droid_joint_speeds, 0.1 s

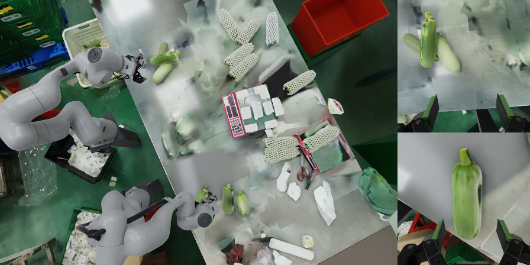R joints 18 -5 -48 -153 -9 148 -61, 360 -458 114, -2 1 -100, 64 -77 -2, 82. L joints 4 -40 15 -155 1 136 23, 409 381 336, 39 -4 -92, -8 -100 1, 88. Camera 473 -169 1567, 5 8 -100, 89 -45 1

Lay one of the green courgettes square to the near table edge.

[0.20, 0.71, 0.07, 0.03, 1.42, 0.43, -1.03, 0.06, -0.29, 1.00, 0.44, 0.67, -0.28, 0.02, 0.58, 0.00]
